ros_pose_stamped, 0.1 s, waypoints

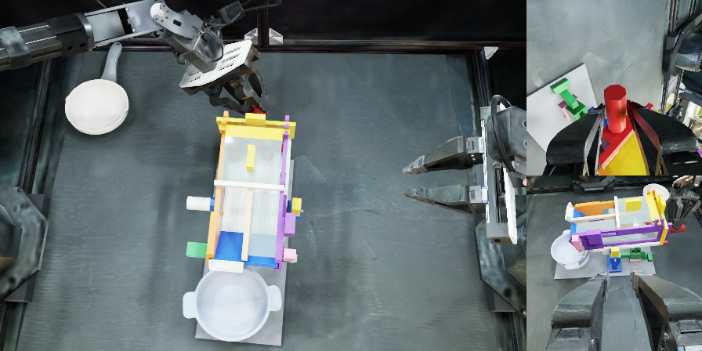R 29 -192 306, 8 87 -48, 100 -8 1, 20. L 205 3 153, -23 -66 -71, -13 -71 70, 20. Camera -173 -23 868, 35 2 -94, 2 -100 -1
right_pose: {position: {x: 0.0294, y: -0.1915, z: 0.3058}, orientation: {x: -0.633, y: -0.585, z: -0.376, w: 0.342}}
right_gripper: {position: 0.0204}
left_pose: {position: {x: 0.2050, y: 0.0030, z: 0.1529}, orientation: {x: 0.920, y: -0.103, z: -0.083, w: 0.370}}
left_gripper: {position: 0.0200}

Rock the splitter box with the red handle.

right_pose: {position: {x: 0.0299, y: -0.1908, z: 0.3055}, orientation: {x: -0.632, y: -0.586, z: -0.373, w: 0.344}}
right_gripper: {position: 0.0208}
left_pose: {position: {x: 0.2052, y: -0.0001, z: 0.1599}, orientation: {x: 0.919, y: -0.108, z: -0.077, w: 0.371}}
left_gripper: {position: 0.0170}
